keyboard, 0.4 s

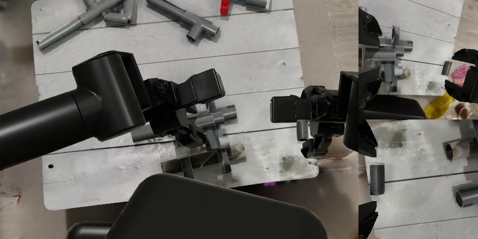R 271 1280 216, -14 99 0, 0 0 100, 72. L 34 1161 209, 42 91 3, 25 -9 -96, 36. Camera 1308, 0 98 18, 100 0 0

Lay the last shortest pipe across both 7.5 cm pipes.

R> d1 f11 w1 q1 x26 L> a75 r50 s20 i7 q23 l9 z24
